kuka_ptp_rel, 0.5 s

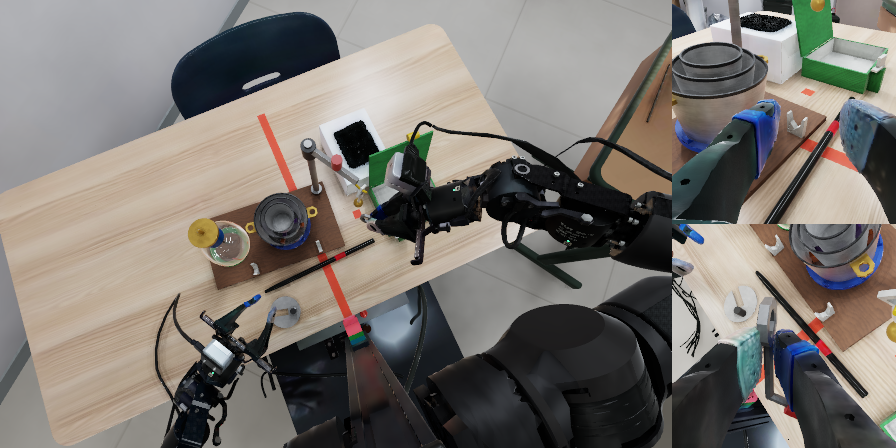R joints 18 85 -41 123 89 18 -29, 218 -97 263, 26 75 -61, 73 -57 -38, 5. L joints 11 -45 36 64 -1 -27 -72, 176 130 144, 50 -86 5, -87 -50 1, 32. Camera 144 1 770, 18 -8 -98, -41 -91 0

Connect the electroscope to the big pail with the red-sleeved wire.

R: PTP_REL {A1 -2.62, A2 -4.26, A3 -1.40, A4 5.30, A5 -2.32, A6 -4.65, A7 1.54}
R: GRIP(0.0)
L: PTP_REL {A1 -0.19, A2 -7.30, A3 -2.51, A4 6.30, A5 0.91, A6 0.74, A7 0.45}
L: GRIP(31.8)
